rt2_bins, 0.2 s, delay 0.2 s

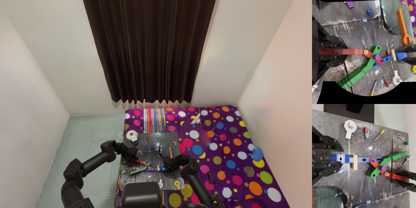R 384 -145 39, -3 49 -87, 100 5 0, 27. L 450 85 33, -11 -50 -86, -97 23 -1, 16. Camera -40 -46 1335, 65 -2 -76, 0 -100 2

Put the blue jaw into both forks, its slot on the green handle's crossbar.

0 128 132 128 128 128 128 255 128 128 128 128 128 128 255
